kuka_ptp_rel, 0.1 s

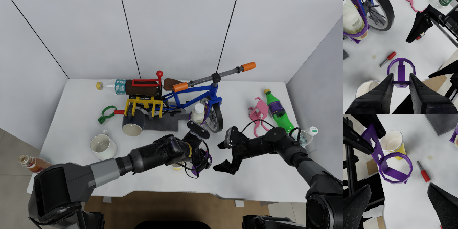R joints -1 87 -41 50 63 -96, 224 -167 142, -2 68 -73, 90 -30 -30, 95. L joints -62 101 -77 4 39 -24, 222 -87 186, 25 -45 -86, -66 -73 18, 26. Camera 1 -6 850, 49 2 -87, 3 -100 -1

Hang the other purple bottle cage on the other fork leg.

R: PTP_REL {A1 0.20, A2 0.99, A3 -0.21, A4 0.58, A5 0.12, A6 -1.08}
R: GRIP(96.4)
L: GRIP(12.4)
